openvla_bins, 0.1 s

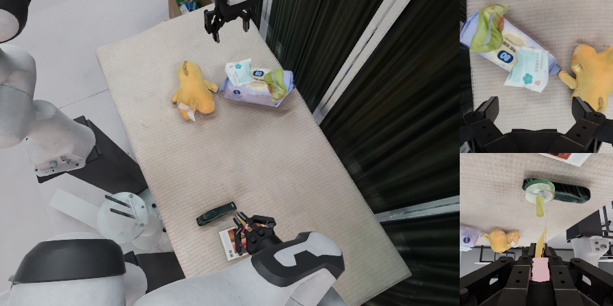R 28 179 808, -55 -46 70, -77 61 -21, 9. L 4 -351 884, 7 45 89, -91 40 -13, 85. Camera 968, 0 -30 -95

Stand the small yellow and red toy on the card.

129 132 130 128 128 128 25 128 128 128 128 128 128 254
